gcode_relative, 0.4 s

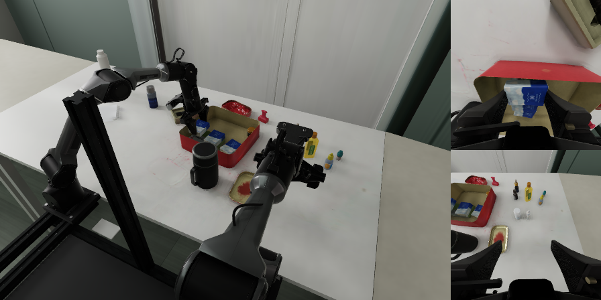R 228 -296 195, 64 0 -76, 0 -100 0, 97. L 436 100 63, -1 -18 -98, 100 -4 -1, 65. Camera -285 -358 703, 67 32 -67, 43 -90 0

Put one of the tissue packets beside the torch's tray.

T1 G91 G1 X0.0 Y0.0 Z0.0 A0.0 B0.0 C0.0 S96.4
T2 G91 G1 X-0.1 Y0.2 Z-0.9 A-0.3 B0.3 C0.0 S63.4
